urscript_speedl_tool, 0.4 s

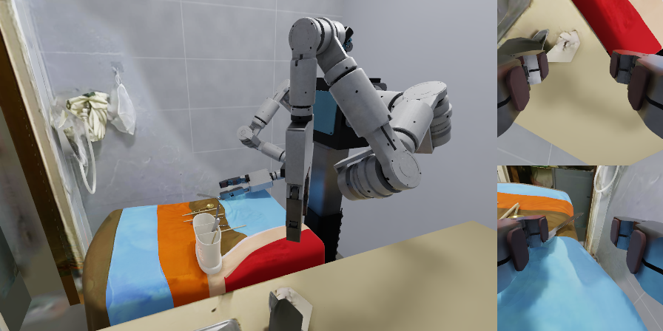R -150 600 1242, -97 23 -11, -13 -6 99, 101. L 132 372 565, 5 100 6, 37 -7 93, 102. Camera 631, 0 34 94, 100 0 0

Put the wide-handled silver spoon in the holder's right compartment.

speedl(in_tool([-0.015, 0.021, -0.056, 0.09, -0.01, -0.01]), a=5) # right
rq_move(0) # right
speedl(in_tool([0.000, 0.000, 0.000, 0.00, 0.00, 0.00]), a=5) # left
rq_move(2) # left
